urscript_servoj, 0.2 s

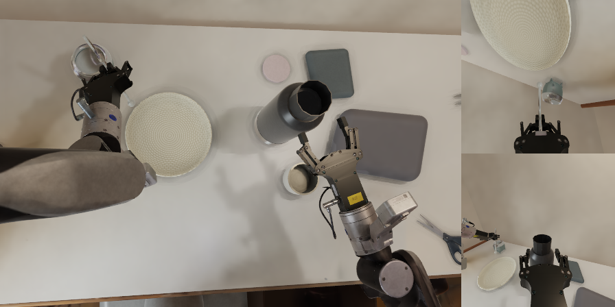R joints -49 39 13 -126 36 -13 4, 379 -252 247, 94 35 -1, 35 -94 0, 69. L joints -112 11 148 -107 4 50 -30, 509 119 151, 75 6 -66, -31 91 -27, 7. Camera 279 5 867, 10 -15 -98, -3 -99 15
servoj([-0.8498, 0.6836, 0.2349, -2.1938, 0.6278, -0.2332, 0.0769]) # right
rq_move(2) # right
servoj([-1.9495, 0.1900, 2.5767, -1.8719, 0.0653, 0.8732, -0.5167]) # left
rq_move(230) # left

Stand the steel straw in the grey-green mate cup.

rq_move(0) # right
servoj([-1.9672, 0.2285, 2.5910, -1.8485, 0.3168, 0.8268, -0.6690]) # left
rq_move(255) # left
